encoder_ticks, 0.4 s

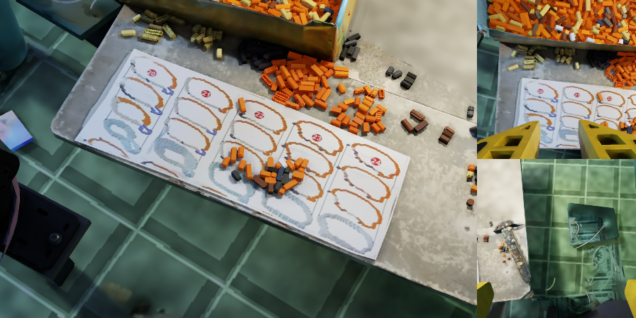R joints -13 77 98 -82 -7 -11, 279 -354 316, 50 1 -87, 0 -100 -1, 94. L joints -16 74 70 -67 -2 -30, 264 238 194, 33 -6 -94, 22 -97 14, 27. Camera -101 -71 717, 37 20 -91, 47 -88 0
1903,2924,3164,1114,1970,1925,94,1862,2887,2847,1286,2022,1704,27

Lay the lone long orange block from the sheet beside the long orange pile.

1903,2924,3164,1114,1970,1925,94,1760,2948,2790,1365,1976,1505,26
